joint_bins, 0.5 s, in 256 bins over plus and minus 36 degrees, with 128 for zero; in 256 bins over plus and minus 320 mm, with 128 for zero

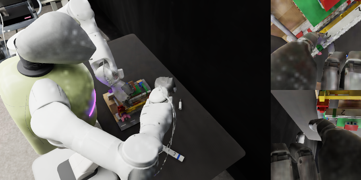R joints 106 -58 -31 104 -111 -12 0, 498 -133 221, 39 27 -88, -71 -52 -48, 21, tips -40 -78 198, -37 -105 196, -20 -74 103, 1 -77 96, 20 -84 87. L joints 111 -18 -41 114 -129 11 -15, 344 -63 127, 50 -1 -87, 14 -98 10, 8, tips -40 84 194, -39 100 194, -20 74 102, 0 76 96, 18 82 86. Camera 68 -598 1023, 30 52 -80, 86 -50 0

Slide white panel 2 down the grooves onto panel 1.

128 128 128 128 128 128 128 62 128 128 128 128 128 128 128 128 128 128 128 128 128 128 128 128 128 127 127 128 127 127 0 128 128 128 128 128 128 128 128 128 128 128 128 128 128 128
